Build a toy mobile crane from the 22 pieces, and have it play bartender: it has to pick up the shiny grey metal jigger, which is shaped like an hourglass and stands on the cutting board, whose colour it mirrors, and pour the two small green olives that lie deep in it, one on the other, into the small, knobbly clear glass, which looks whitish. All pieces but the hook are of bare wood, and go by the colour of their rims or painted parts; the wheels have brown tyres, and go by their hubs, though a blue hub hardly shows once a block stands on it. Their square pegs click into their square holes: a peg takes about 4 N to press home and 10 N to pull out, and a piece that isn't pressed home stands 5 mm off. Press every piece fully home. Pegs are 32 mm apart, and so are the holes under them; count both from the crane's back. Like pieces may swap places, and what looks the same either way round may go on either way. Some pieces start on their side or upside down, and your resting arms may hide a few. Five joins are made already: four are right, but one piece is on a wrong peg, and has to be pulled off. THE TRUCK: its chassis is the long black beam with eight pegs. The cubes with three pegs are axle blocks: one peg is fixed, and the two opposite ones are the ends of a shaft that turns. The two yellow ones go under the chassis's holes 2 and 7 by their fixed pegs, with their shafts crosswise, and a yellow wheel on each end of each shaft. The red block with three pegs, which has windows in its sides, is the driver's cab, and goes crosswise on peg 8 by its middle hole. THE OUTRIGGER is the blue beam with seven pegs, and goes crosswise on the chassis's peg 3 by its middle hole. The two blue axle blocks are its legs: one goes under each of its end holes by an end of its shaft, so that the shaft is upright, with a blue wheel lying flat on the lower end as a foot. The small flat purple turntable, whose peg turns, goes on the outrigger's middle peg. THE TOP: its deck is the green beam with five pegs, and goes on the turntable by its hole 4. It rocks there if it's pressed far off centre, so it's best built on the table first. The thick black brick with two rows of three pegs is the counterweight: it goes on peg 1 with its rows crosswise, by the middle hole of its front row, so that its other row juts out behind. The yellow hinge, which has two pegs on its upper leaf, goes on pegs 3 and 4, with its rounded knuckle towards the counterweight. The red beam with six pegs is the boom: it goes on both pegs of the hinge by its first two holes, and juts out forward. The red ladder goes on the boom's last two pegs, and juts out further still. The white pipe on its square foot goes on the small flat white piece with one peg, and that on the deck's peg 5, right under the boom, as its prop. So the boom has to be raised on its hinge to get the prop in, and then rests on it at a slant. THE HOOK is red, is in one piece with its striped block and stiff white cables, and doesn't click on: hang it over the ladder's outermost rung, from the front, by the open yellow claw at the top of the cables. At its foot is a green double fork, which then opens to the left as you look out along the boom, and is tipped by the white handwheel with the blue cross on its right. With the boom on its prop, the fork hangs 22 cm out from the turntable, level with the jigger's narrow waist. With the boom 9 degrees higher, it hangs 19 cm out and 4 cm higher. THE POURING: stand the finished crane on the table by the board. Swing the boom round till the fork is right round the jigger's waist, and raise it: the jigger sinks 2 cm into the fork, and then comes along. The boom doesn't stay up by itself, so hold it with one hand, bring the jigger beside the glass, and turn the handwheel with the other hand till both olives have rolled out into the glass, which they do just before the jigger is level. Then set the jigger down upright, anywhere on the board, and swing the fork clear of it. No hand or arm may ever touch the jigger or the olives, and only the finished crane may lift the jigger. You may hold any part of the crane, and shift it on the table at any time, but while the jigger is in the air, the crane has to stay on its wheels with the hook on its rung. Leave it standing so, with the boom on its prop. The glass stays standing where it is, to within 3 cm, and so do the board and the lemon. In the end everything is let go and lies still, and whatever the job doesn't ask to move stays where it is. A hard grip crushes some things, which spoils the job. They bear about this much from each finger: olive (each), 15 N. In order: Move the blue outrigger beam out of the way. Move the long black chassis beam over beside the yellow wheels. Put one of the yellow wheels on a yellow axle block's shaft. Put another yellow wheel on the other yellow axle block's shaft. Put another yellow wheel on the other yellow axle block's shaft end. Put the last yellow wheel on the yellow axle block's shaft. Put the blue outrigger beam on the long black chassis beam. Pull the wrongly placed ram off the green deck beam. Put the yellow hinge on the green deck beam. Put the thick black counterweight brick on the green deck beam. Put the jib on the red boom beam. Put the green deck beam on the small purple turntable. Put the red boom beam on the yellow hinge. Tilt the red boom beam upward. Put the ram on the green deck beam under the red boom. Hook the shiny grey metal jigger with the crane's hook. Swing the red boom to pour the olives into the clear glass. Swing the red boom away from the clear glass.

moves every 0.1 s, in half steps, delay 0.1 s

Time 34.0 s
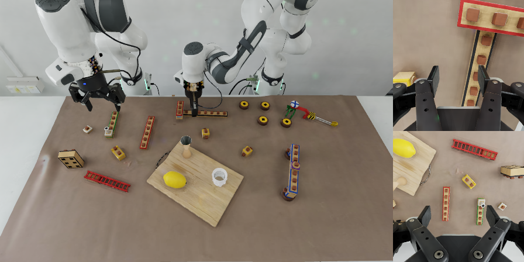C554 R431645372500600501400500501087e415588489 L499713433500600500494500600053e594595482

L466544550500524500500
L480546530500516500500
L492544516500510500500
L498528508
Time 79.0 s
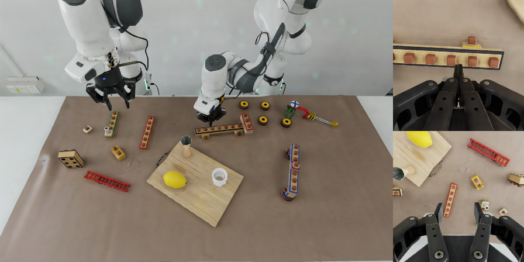C554 R448642376500600501403500475053e418588490 L525705406502600505402503478000e600593485

R663484569500420498500 L680416507490460500500
R663490567502418498500 L684420513490458498500
R663492567502418498500 L682424515490458498500
R664494563502418498500 L676426515490458498500
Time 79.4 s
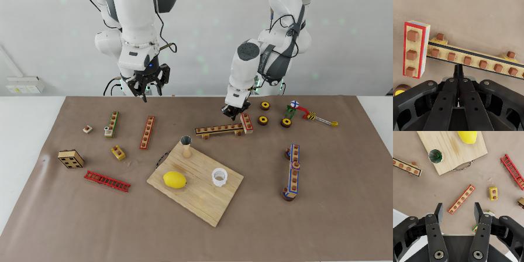C554 R474640386499600500422500437053e421588491 L551694406501600505409503458000e607588501

R668496557502418498500 L674428515490458500500
R670500553502416500500 L664434513490460500500
R672502547502416500500 L656436513492462498500
R668522541502418502500 L638444511492466498500
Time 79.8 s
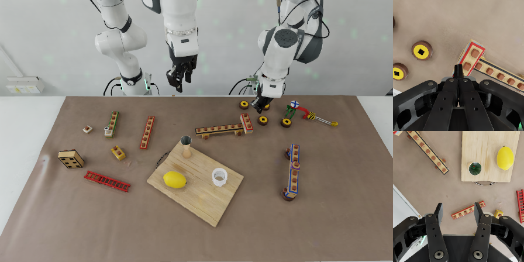C554 R501640398501600500457501410053e426590490 L577685408501600504420503440000e611588516

R662540537502420502500 L622448509492470498500
R640584527502432502500 L602456507492474498500
R620618519500442502500 L588462507492478496500
R586650505498458502500 L570470505494484496500
